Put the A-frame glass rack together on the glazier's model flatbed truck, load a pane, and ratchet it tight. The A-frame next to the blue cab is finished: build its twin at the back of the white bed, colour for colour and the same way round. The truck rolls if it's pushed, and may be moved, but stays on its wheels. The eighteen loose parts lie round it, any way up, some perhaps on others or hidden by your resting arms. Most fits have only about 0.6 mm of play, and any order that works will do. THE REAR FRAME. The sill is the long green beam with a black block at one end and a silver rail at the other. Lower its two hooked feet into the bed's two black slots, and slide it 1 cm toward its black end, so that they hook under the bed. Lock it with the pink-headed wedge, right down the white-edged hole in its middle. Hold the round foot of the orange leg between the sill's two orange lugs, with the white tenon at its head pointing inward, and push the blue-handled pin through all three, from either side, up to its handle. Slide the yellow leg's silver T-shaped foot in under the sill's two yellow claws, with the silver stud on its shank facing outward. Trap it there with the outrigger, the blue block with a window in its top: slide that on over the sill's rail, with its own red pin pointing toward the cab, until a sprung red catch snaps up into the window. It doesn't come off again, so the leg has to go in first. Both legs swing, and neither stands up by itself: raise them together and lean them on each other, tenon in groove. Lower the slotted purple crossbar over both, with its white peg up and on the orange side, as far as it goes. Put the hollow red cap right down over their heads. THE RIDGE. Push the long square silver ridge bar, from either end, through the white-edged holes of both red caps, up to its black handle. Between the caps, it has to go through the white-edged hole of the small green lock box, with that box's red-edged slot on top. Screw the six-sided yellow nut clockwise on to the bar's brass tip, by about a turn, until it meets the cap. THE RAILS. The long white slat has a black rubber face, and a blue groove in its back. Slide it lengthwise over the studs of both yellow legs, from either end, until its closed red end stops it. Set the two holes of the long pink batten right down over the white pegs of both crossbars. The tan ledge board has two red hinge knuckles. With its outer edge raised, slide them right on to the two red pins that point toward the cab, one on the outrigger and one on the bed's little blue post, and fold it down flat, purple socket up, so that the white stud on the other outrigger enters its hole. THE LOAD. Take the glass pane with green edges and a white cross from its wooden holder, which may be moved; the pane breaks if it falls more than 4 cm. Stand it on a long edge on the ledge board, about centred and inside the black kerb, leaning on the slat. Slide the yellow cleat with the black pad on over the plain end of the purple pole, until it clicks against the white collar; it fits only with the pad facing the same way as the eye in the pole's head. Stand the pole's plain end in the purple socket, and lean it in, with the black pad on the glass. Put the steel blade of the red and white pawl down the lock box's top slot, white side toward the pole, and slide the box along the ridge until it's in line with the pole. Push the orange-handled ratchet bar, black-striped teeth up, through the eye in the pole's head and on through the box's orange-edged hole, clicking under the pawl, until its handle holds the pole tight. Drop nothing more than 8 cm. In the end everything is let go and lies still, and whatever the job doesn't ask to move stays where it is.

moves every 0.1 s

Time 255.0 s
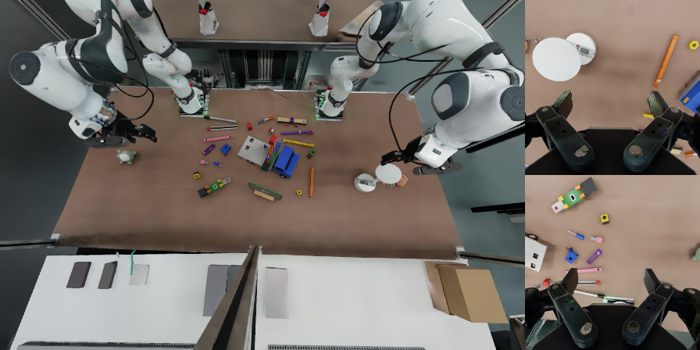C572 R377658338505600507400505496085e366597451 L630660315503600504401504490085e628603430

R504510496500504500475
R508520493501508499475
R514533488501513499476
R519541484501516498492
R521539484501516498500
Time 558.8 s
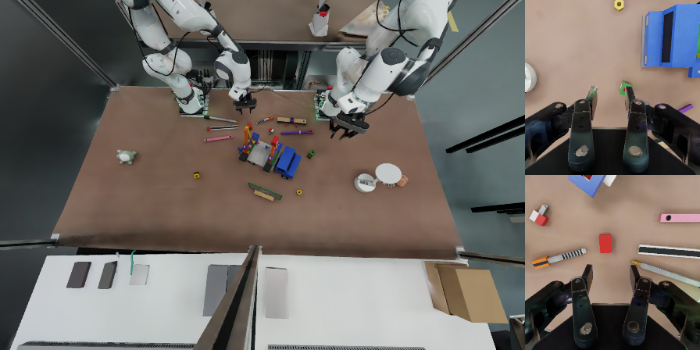C572 R472727430498600498402498483050e383596474 L586677354491598482410500544032e658600466

R511530505503498498500
R510528505503498498500
R510528505502498498500
R510528506502497498500
R510529507503498497500
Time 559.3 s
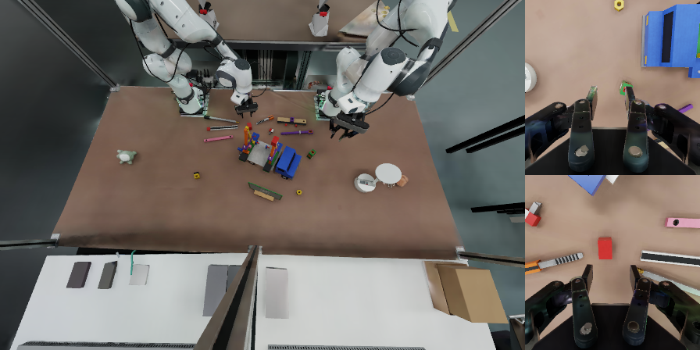C572 R472736430497600497402497479050e385598462 L586677354491598482410500544032e658600466

R509529507504499497500
R508529507504500497500
R508529508504500498500
R509529509503500498500
R509526510503500498500
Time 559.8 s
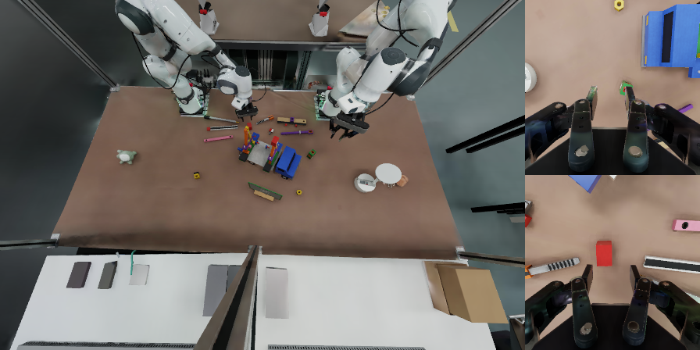C572 R472744429498600497402497478050e387600451 L586677354491598482410500544032e658600466

R510523510503501497500
R510519508503501497500
R510515507503500498500
R509514506502500498500
R510514506
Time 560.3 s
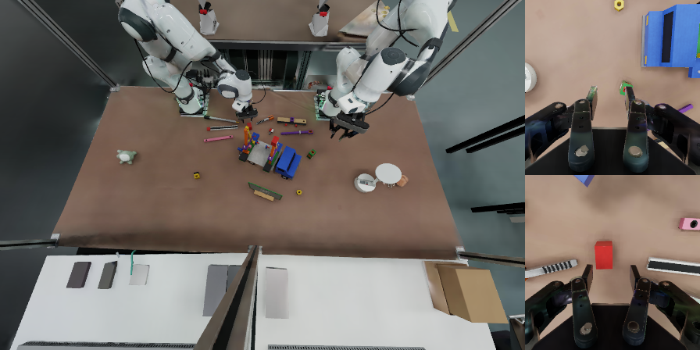C572 R472749430498600498402498479050e389602446 L586677354491598482410500544032e658600466

R510515506502500498500
R510515507503500498500
R511512507503500498500
R511510506503501498500
R511508506502501498500
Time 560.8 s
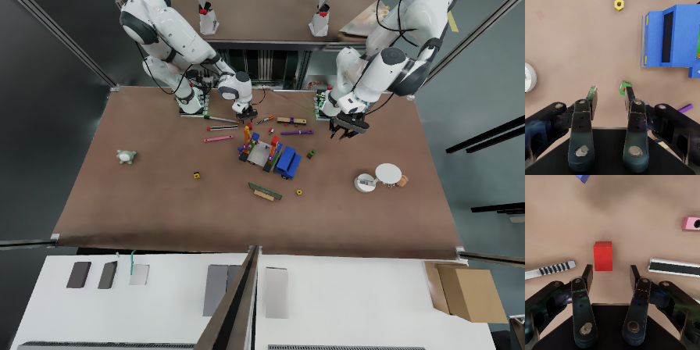C572 R472751430498600498402498479050e390604444 L586677354491598482410500544032e658600466

R512507505
R512506505
R511506505
R509506505
R506505503
